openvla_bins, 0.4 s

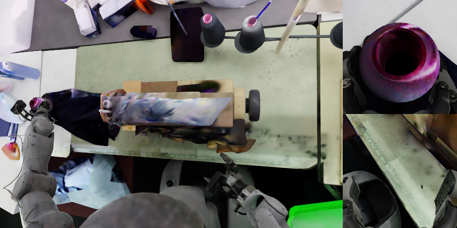R 159 195 828, -59 -50 64, 56 -82 -13, 109. L -693 -53 1158, -42 -54 73, 65 -74 -17, 86. Camera 947, -30 -5 -95

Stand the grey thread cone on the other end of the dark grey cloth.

128 128 128 128 128 128 230 128 128 128 127 128 128 229
